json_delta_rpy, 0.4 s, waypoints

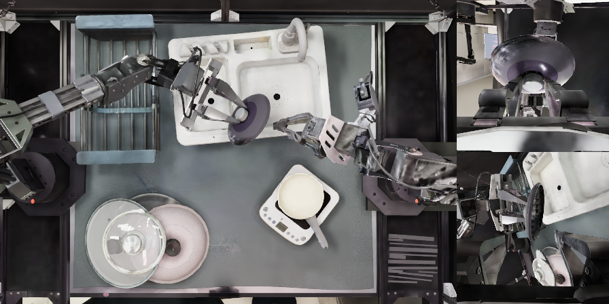R 99 -117 297, 32 71 -62, -29 -55 -78, 55. L 141 -30 244, -42 -90 -8, 91 -41 -9, 25. Camera 48 -4 959, 2 -1 -100, 0 -100 1

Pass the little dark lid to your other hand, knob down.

{"right": {"position": {"x": 7.3, "y": 46.6, "z": -17.5}, "rotation": {"roll": 1.0, "pitch": -1.6, "yaw": 0.4}}, "left": {"position": {"x": -8.4, "y": 4.4, "z": -2.4}, "rotation": {"roll": -4.2, "pitch": 1.6, "yaw": 2.8}, "grip": 0.00}}
